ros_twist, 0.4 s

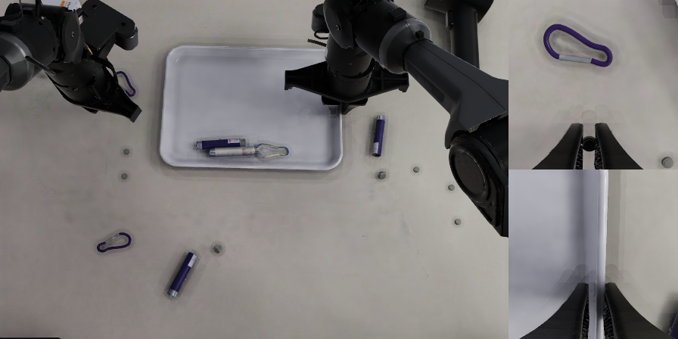R 382 -121 27, -2 -1 -100, -2 -100 1, 9. L 376 215 45, 11 -8 -99, -55 -84 1, 7. Camera -6 11 856, 33 -1 -94, 1 -100 1

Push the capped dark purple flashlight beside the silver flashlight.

right_twist: {linear: {x: 0.003, y: -0.005, z: 0.001}, angular: {x: 0.00, y: 0.01, z: -0.04}}
right_gripper: {position: 0.024}
left_twist: {linear: {x: 0.000, y: 0.000, z: 0.000}, angular: {x: 0.00, y: 0.00, z: 0.00}}
left_gripper: {position: 0.002}
